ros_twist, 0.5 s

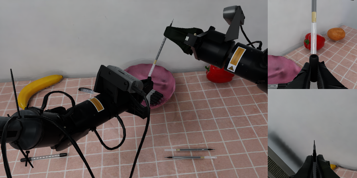R 452 -45 291, 64 77 5, 63 -48 -61, 4. L 402 15 184, 64 -74 -18, -75 -66 8, 8. Camera 22 23 557, 70 4 -71, -1 -100 -7

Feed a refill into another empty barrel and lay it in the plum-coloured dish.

right_twist: {linear: {x: 0.000, y: 0.001, z: 0.001}, angular: {x: 0.00, y: 0.00, z: 0.00}}
right_gripper: {position: 0.000}
left_twist: {linear: {x: 0.000, y: 0.000, z: -0.001}, angular: {x: 0.01, y: 0.00, z: 0.00}}
left_gripper: {position: 0.000}
